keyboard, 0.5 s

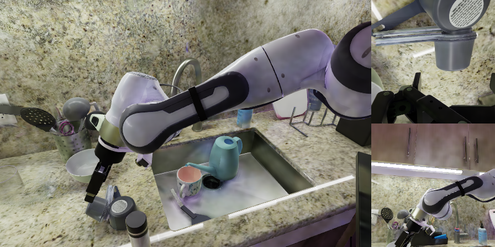R -249 486 434, -44 87 -23, 7 -22 -97, 87. Camera 592, 0 53 85, 100 0 0

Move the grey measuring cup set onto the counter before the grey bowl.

> d19 r44 w12
